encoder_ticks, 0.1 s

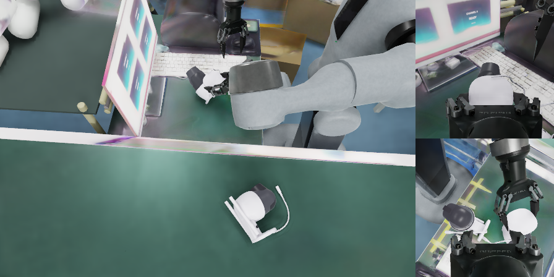R joints -111 -64 51 114 53 4 -34, 359 -130 216, -7 29 -95, 86 51 9, 71. L joints 155 71 -66 -118 -101 -29 -49, 430 -65 132, 65 -51 -57, -62 -79 0, 80. Camera 399 600 947, 3 -46 -89, -100 -7 0
784,1319,2626,3348,2650,2094,1660,71,3806,2851,1298,705,894,1722,1494,80

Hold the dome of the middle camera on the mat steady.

784,1319,2626,3348,2650,2094,1660,70,3818,2833,1304,683,925,1721,1473,65
